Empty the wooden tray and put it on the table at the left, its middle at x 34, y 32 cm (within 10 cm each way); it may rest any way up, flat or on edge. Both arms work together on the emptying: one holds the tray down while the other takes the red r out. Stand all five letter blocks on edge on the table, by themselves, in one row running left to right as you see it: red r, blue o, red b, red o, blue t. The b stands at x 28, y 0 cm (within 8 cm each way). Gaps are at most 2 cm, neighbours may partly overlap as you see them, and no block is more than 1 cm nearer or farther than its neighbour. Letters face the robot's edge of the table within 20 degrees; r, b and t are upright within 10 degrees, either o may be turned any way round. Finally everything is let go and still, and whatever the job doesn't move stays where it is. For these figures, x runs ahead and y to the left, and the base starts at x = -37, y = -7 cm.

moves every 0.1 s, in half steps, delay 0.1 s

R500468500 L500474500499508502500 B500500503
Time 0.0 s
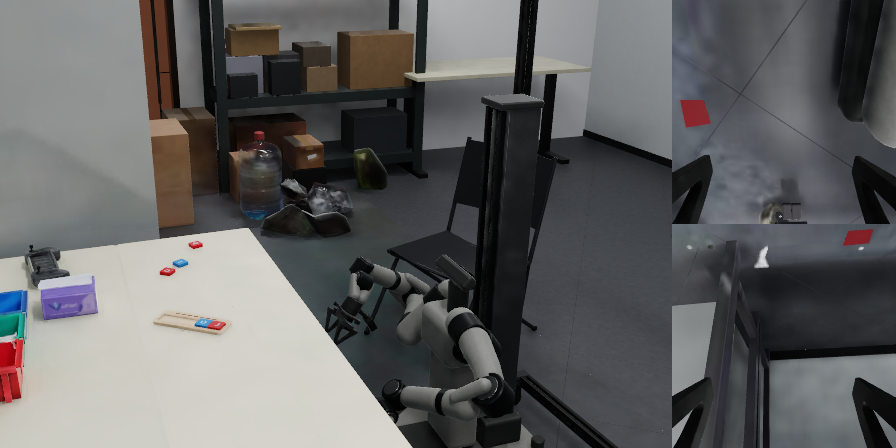C520 R497789777446582480529496404089e569783841 L528839673502600501595497530089e594749636

R500436500 L500450500499518502500
R496416501 L498434499497522503500
R496418499 L501438498496520501500
R497418497 L504438501498522499500e518428516
R499426497 L503436499497522501500e513414517
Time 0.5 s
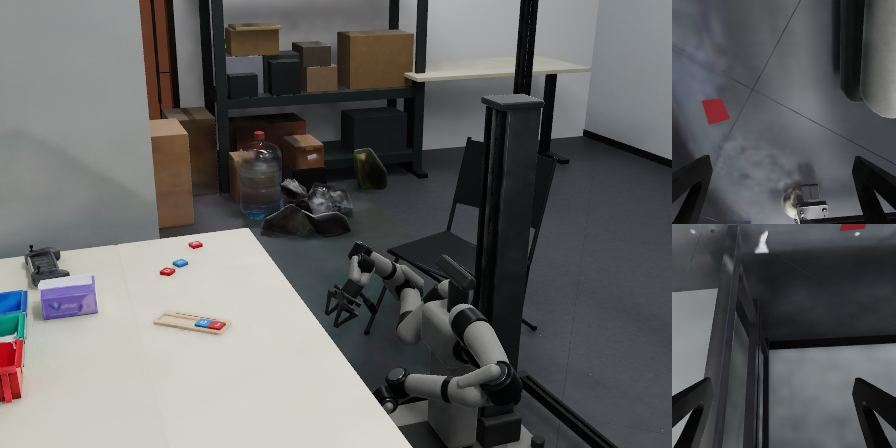C520 R498771777445581479530496405089e564776841 L527827674501600500599499515089e598741638

R497432495497500497500 L494426492496520505500
R498448499504500495500 L489444496496514505500
R500436500 L499450497497512501500
R498426499499500502500 L503444497498516499500
R499444502503502497500 L501456503500512500500e493428508
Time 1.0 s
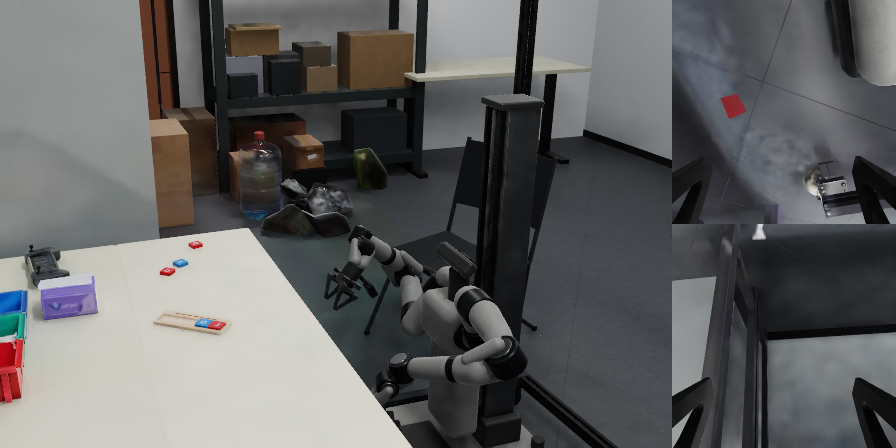C520 R497758777445580478530495405089e563763841 L526815673498600497600502500089e599726640

R499438502501502498500 L505454497498510499500e495424509
R501456503504502495500 L498462499499508502500
R501444503504500495500 L489444503499516504500
R498430499499500502500 L496438501499520502500
R500442500503502497500 L504456499498512499500
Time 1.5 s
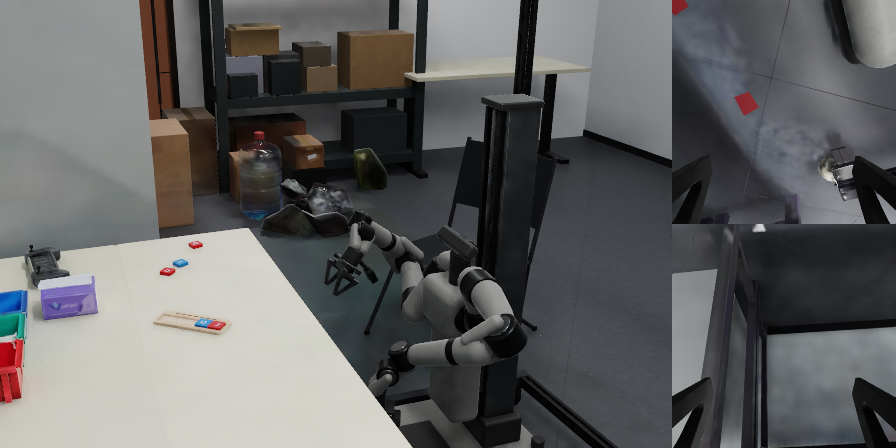C520 R497746777445581478530495405089e563751841 L526805673496600497599503488089e598712641

R500436500500502500500 L506454496498510499500e494430506
R499452502503502497500 L503466497498508499500e486436504
R499442502 L494448500499514502500
R498428499500500500500 L492436504499520504500
R500444500503500497500 L498454499499512502500
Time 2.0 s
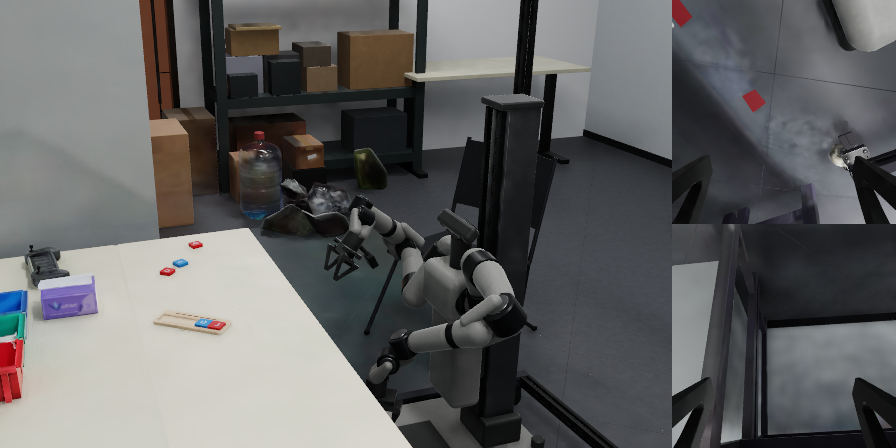C520 R497735777445581478530495405089e563740841 L526798673496600496598503479089e597700641

R499438502 L499452496497510501500
R498426499499500502500 L503442497498516499500
R501444503505502497500 L505456504500514500500
R500440500501500498500 L503454497498512499500
R500456500504500495500 L503468497498508499500
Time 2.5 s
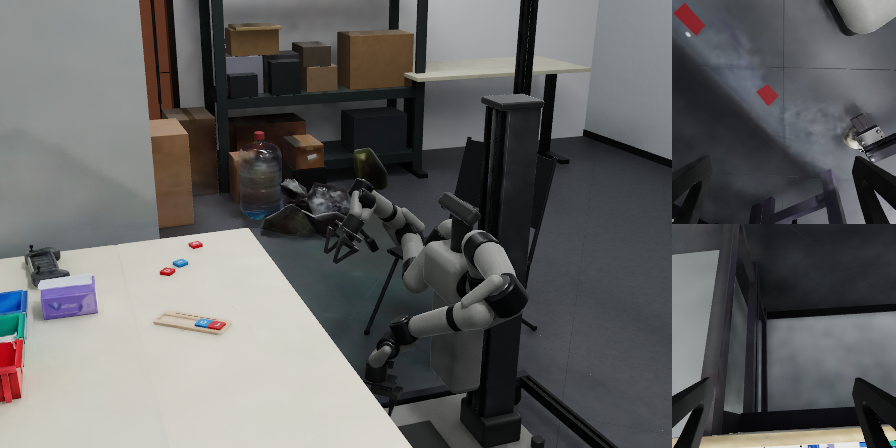C520 R497720777444580478530495405089e562726841 L525786673493600495594505466089e597687641

R499442502504502495500 L501456503500514500500
R498428499499500502500 L505444504500518500500
R499444502505500497500 L502456501498512499500e489436503
R501436503 L501452498497512501500e491436503
R498424499499500502500 L498440499497518501500
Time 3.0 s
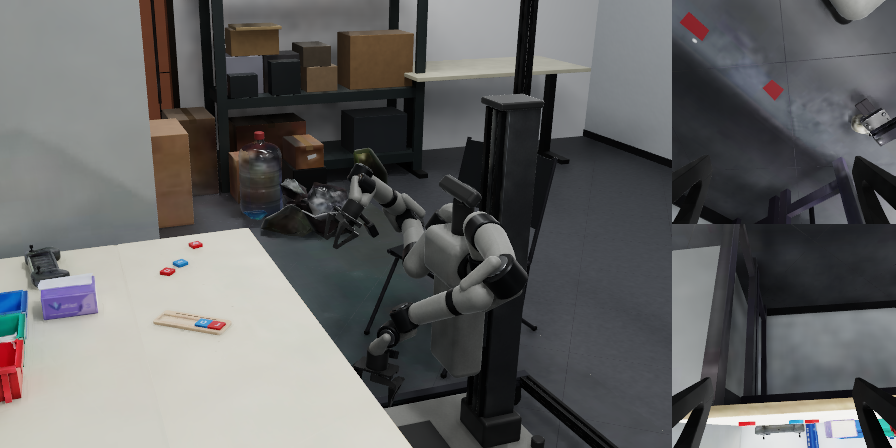C520 R497708776445581478530495405089e562713841 L526777672493600494590504456089e595675641

R499442502503502497500 L497450501499514502500
R499438502501502498500 L496450499499512502500
R501456503506502496500 L503466499500508500500
R501444503506502496500 L505458504500512500500
R500430500500500500500 L505446504498518499500
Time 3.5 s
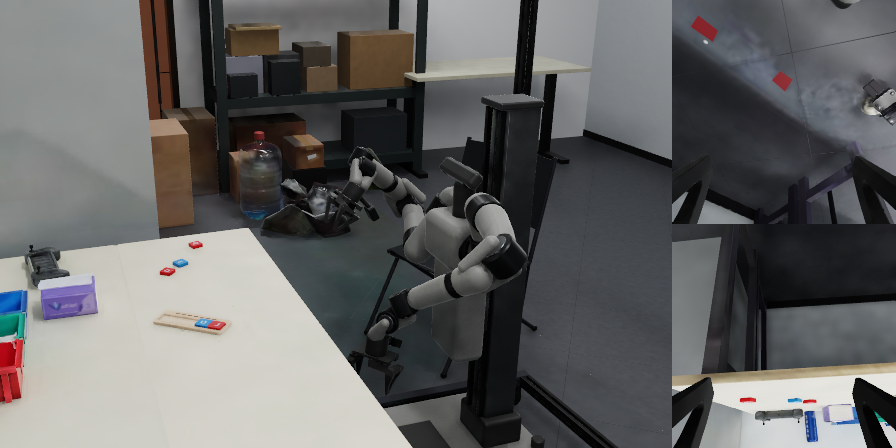C520 R497696776445581478530495405089e562701841 L524767672490599493584505446089e594663642

R499442502503502497500 L501456503500514500500
R497436501501502498500 L498452499499514502500
R499454502504500495500 L504468499500510500500
R499444502506502496500 L505456504500512500500
R498428499499500502500 L504444501498518499500
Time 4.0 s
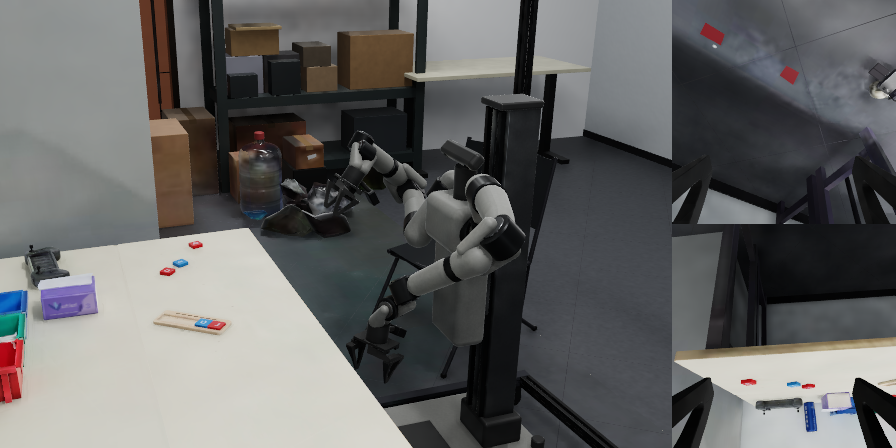C520 R497683777445581478530495405089e562689841 L524758672488599493577505436089e592652641

R502444501504500499500 L503456503500514500500
R501438503 L499454497499512502500
R498424499499500502500 L502444501498516499500
R499442502503502497500 L505456504498512499500
R497440501501502498500 L502452501497514501500
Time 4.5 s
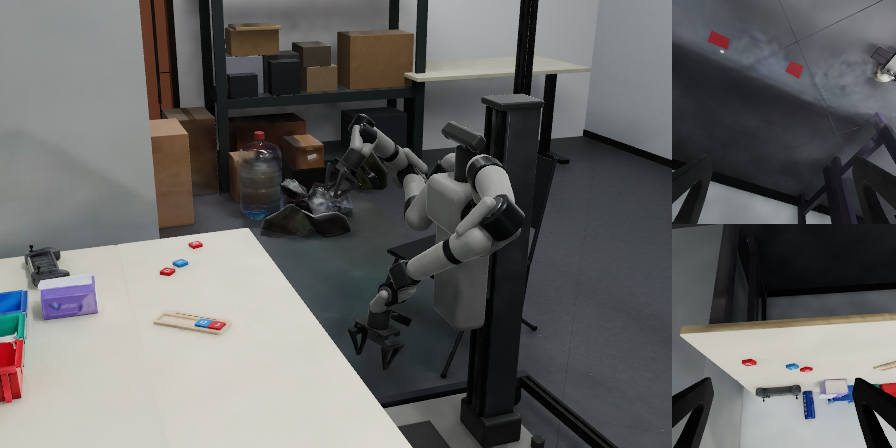C520 R497670777444580478530495405089e562676841 L524748672486599493568505427089e591640641

R499456502504500495500 L504466501500510500500
R499442502506500496500 L503456503500512500500
R498428499499500502500 L504446501500518500500
R502444501505502497500 L503458503501514498500
R501438503506502496500 L499452496498512499500
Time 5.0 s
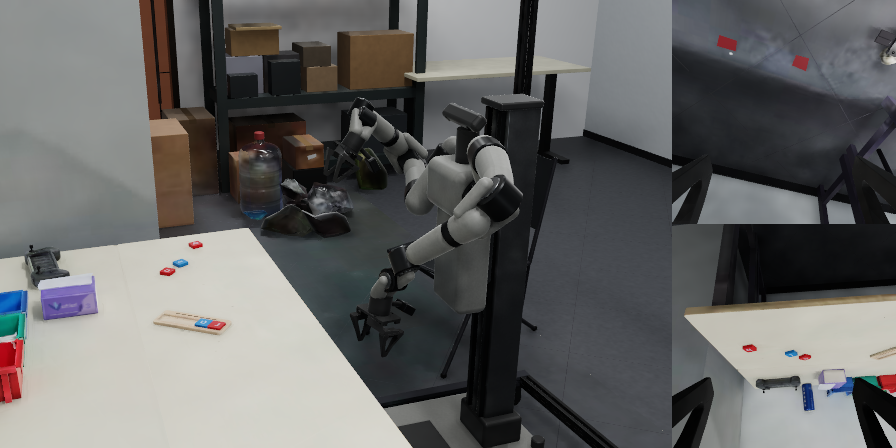C520 R497658777445581478530495405089e562664841 L524738673484599494559505420089e589629641

R498424499499500502500 L502442501497518501500
R499440502503502497500 L505456504500514500500
R499438502501502498500 L501452503500512500500
R501456503506502496500 L502466501500510500500
R499444502506502496500 L505456504500514500500
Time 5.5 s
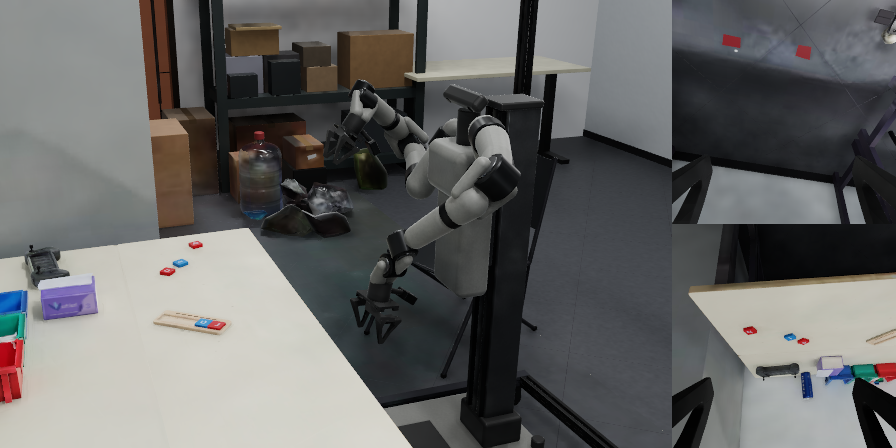C520 R497645777444580478530495405089e562651841 L522728672482598494550504413089e587618641

R498430499500500500500 L508446502498518499500
R499444502503500497500 L505456504498512499500
R497438501501502498500 L500452500498512499500
R499454502504502495500 L502466501500510500500
R499442502505502497500 L506458502500514500500
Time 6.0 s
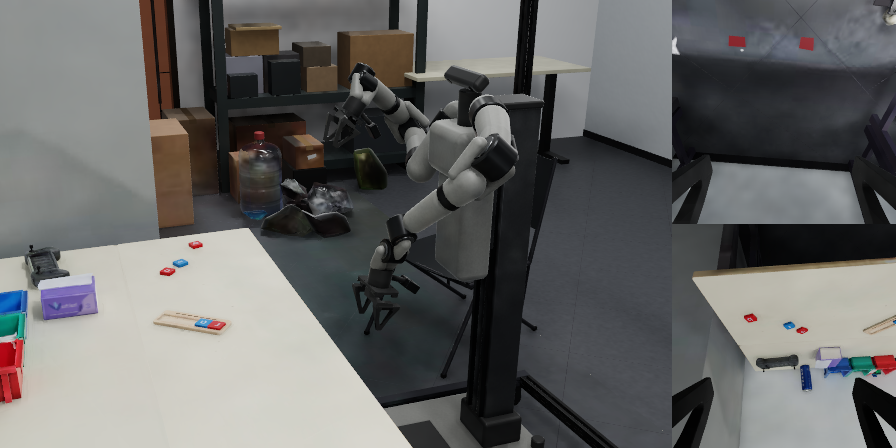C520 R497633777445580478530495405089e562639841 L522719672480598495540503408089e584607642

R500428500499500502500 L508446502498518499500
R499444502503500497500 L505456504501512498500
R499438502504502495500 L500452500500512500500
R498426499499500502500 L502442501497518501500
R499442502505502497500 L505456504498514499500
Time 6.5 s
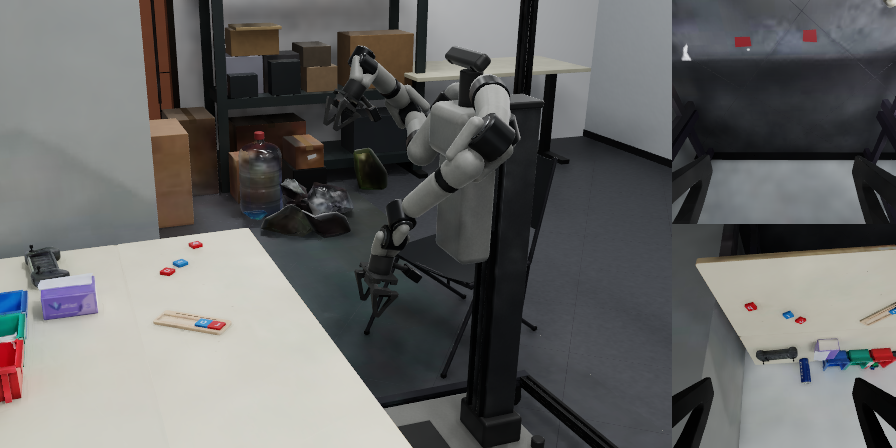C520 R497621776445581478530495405089e562626841 L522710672479598496528502404089e582596642

R499438502501502498500 L501452503500514500500
R501456503504502495500 L502466501500510500500
R499442502506502496500 L506456502498512499500
R498428499500500500500 L508446502498518499500
R499442502503500497500 L505456504501514498500
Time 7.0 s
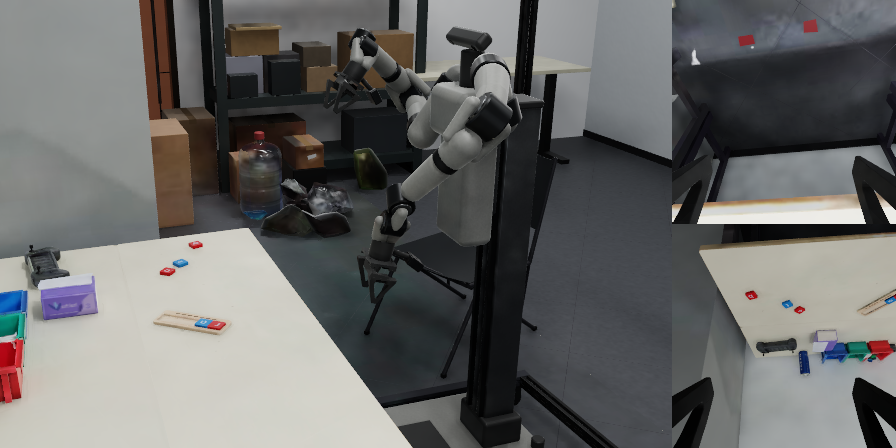C520 R498608776445581478530495405089e563614841 L522701672477597497517501401089e580585642

R499436502506502496500 L500452500500512500500
R498426499499500502500 L502442501498518499500
R499444502506502496500 L507456504498514499500
R501468503506502496500 L504478501
R501488503504502495500 L504492499
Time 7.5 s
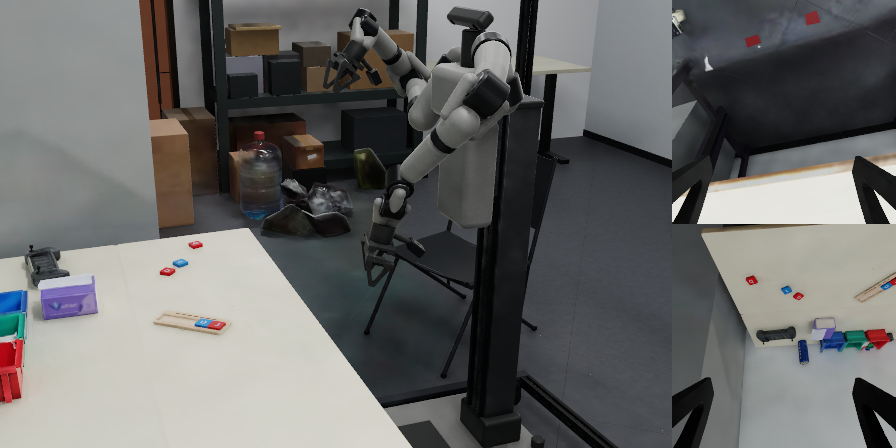C520 R497596776445581478530495405089e562602841 L521691672476597498505499400089e578574643

R499494502e498494499 L509496505e505498497
Re496504499 L506498502e507504498
L506500502
R499496502 L505500497
hold
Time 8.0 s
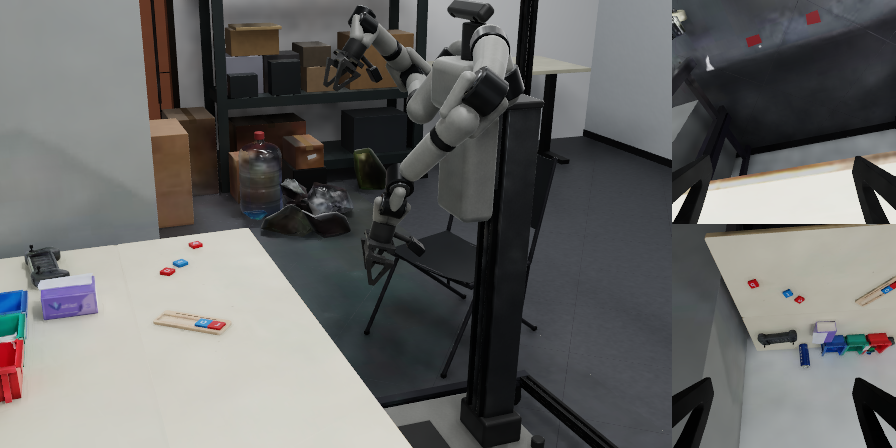C520 R498595777446582479530495405089e563599841 L522690673476597499505500400089e578573642

hold
hold
hold
hold
hold
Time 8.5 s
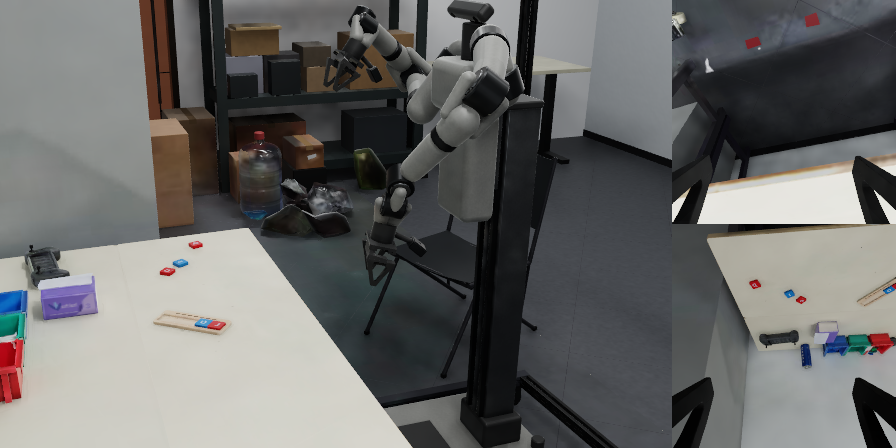C520 R498595777446582480529496404089e563599841 L523691672477597498505500400089e578573642

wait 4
B505501500
B510502500
B515502501
B518503501
B519503501
B519503501
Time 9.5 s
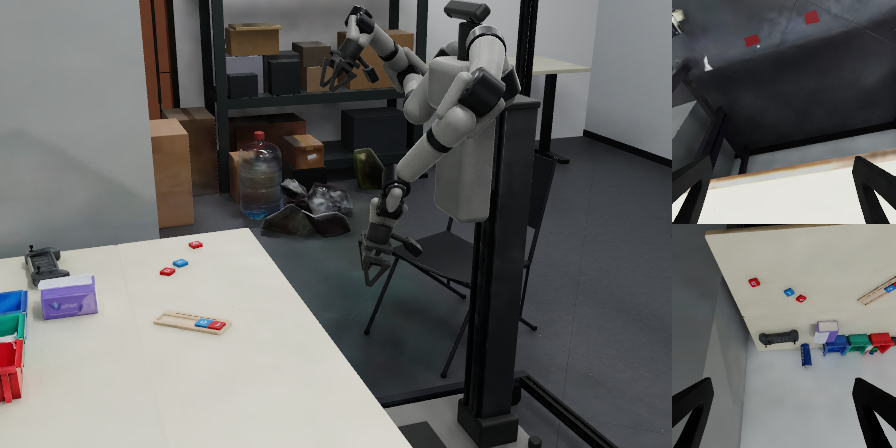C520 R495595776446582480529496404089e560599840 L520691671477597498505500400089e575573641

B519503501
B519503501
B519504501
B519504501
B519504501
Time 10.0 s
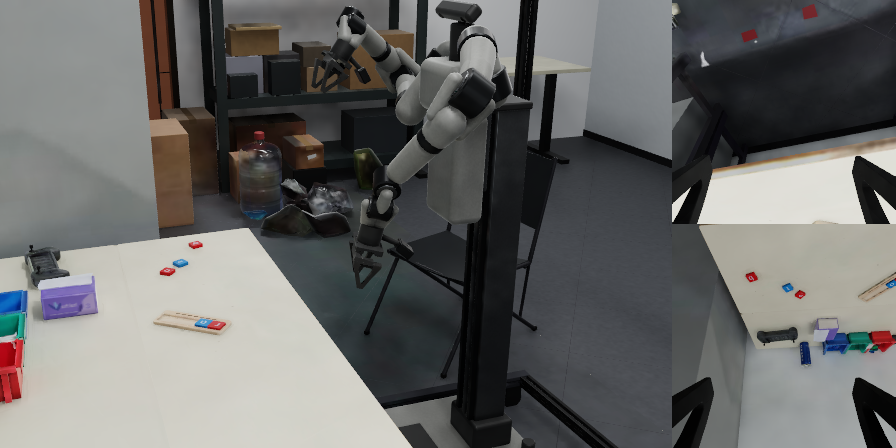C520 R489595773446582480529496405089e554599837 L514691668476597498505500400089e570573638

B519503501
B519503501
B519503501
B520503501
B520503501
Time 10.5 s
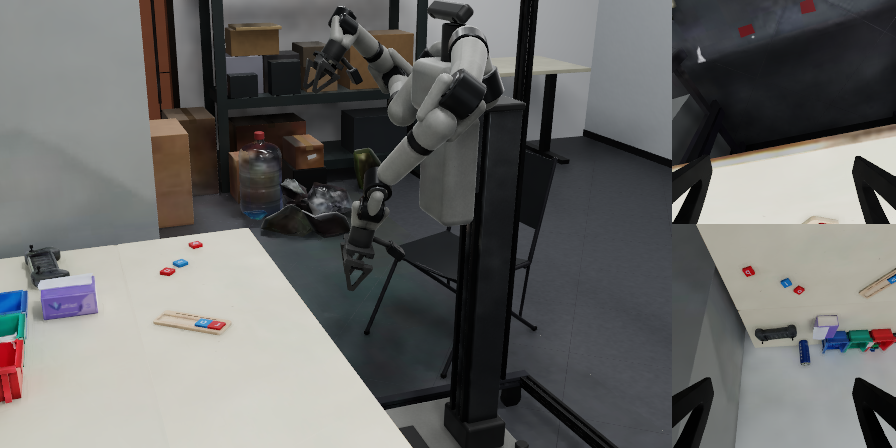C520 R483595769446582480530496405089e548599834 L509691665477597498506500400089e564573635

B520504501
B519504501
B519504501
B519503502
B519503502
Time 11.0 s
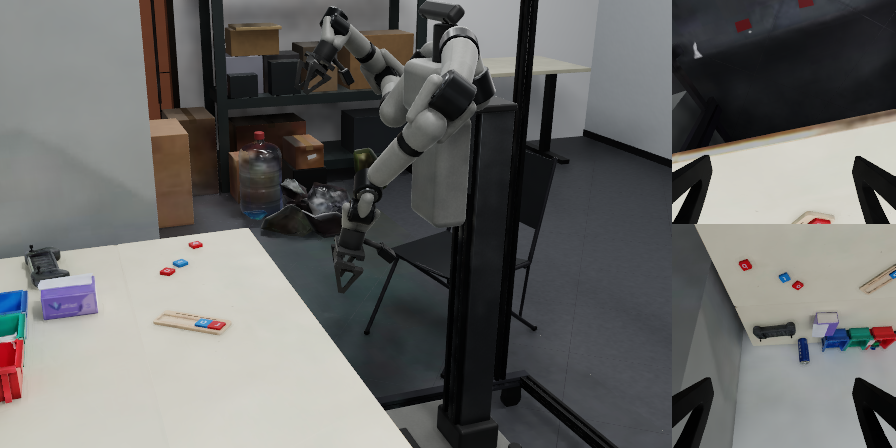C520 R477595766446582479530496405089e542599831 L503691662477597498506500400089e559573632

B519503501
B519503501
B519504501
B519504501
B519504501
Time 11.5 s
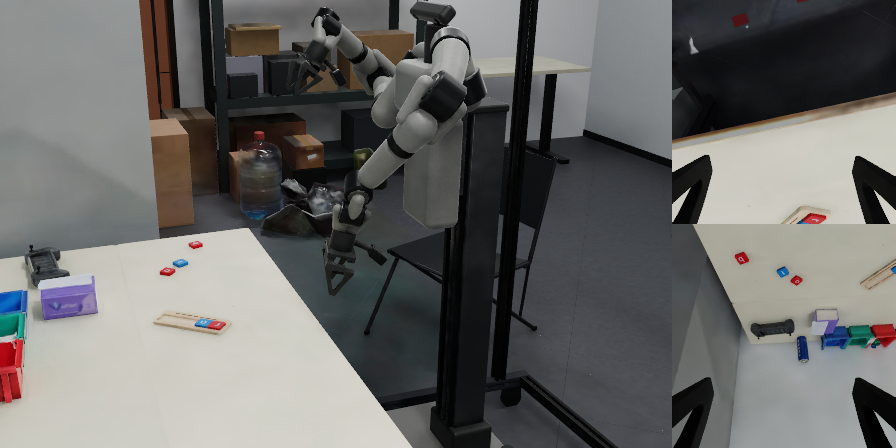C520 R472595763446582479530496405089e536599828 L498691659477597498506500400089e554573629

B519503501
B519503501
B519503501
B519503501
B519503501
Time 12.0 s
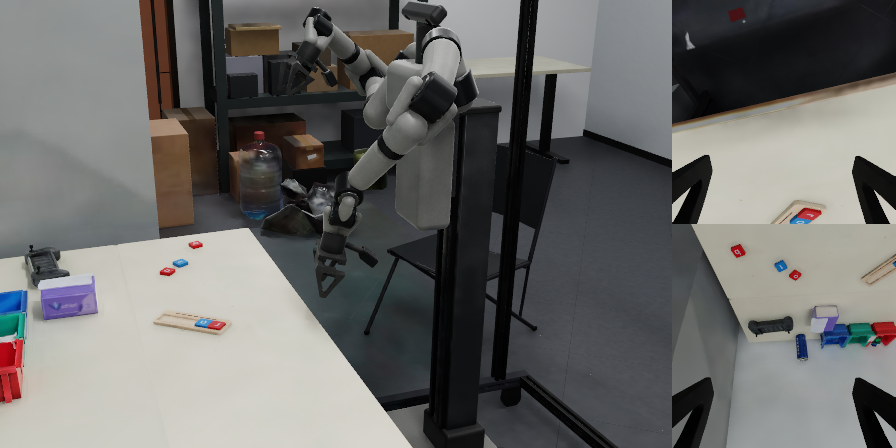C520 R467595760446582479530496405089e531599826 L493691656477597498506500400089e549573627

B520503501
B520504501
B520504502
B519504502
B519503501
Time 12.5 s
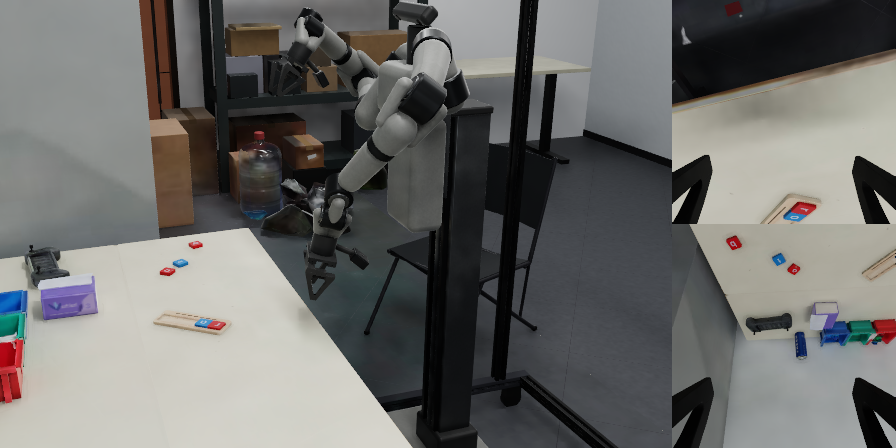C520 R460595757446582479531496405089e524599822 L487691653477597498507500400089e543573624

B519503501
B519503501
B519503501
B519504501
B519504501
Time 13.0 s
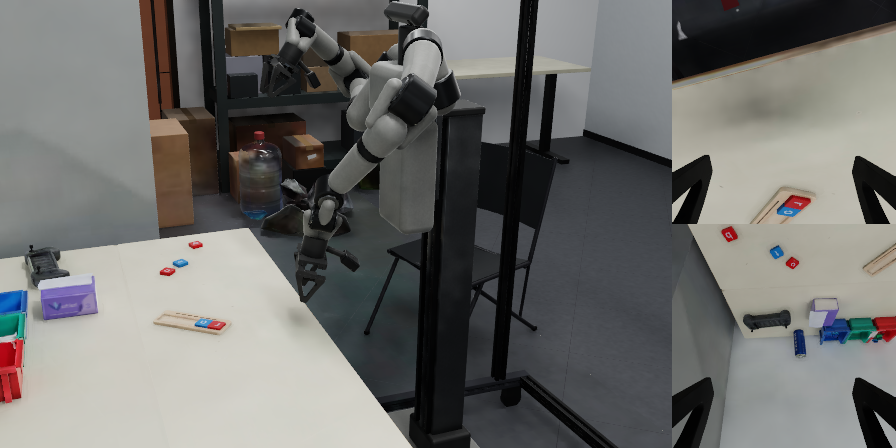C520 R455595754446582479531496405089e519599819 L482691650477597498507500400089e538573621

B519504501
B519503501
B519503501
B519503501
B519503502
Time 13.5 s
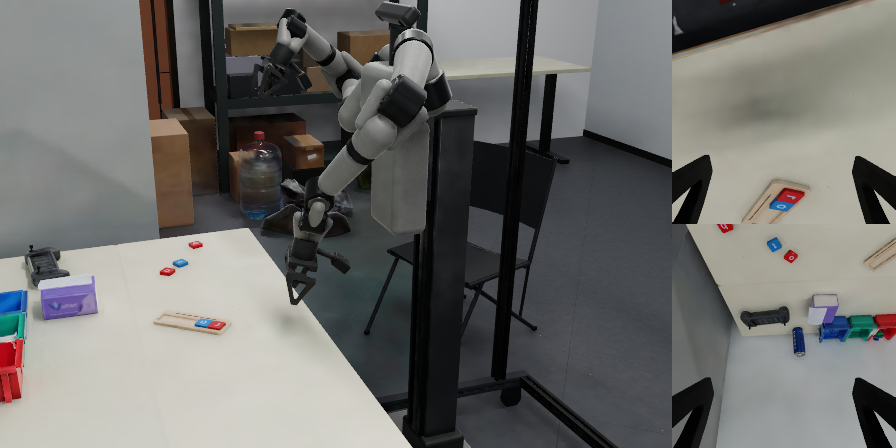C520 R449595751447582479531496405089e513599816 L476691647477597498507500400089e532573618

B519503502
B520503501
B520504501
B520504501
B519504501
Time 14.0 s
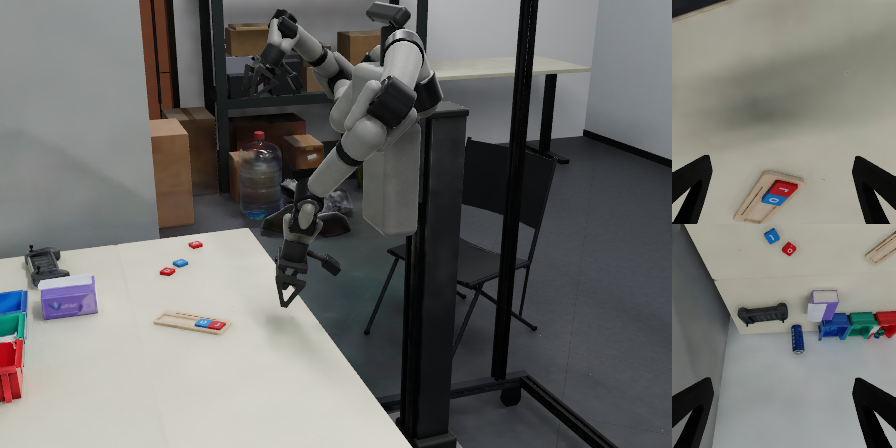C520 R443595747447582478532496405089e507599813 L471691643477597498508500400089e527573615

B519503501
B519503501
B519503501
B519503501
B519503502
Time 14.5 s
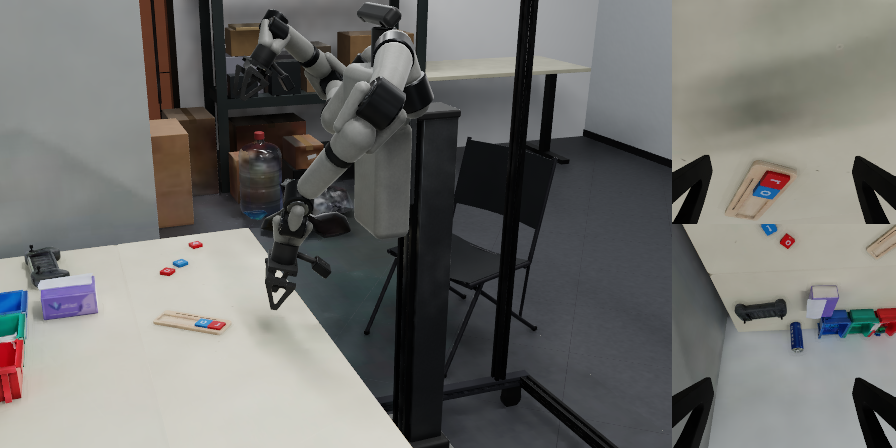C520 R438595744447582478532496405089e501599810 L466691640477597498508500400089e522573612

B519504502
B519504501
B519504501
B519503501
B519503501
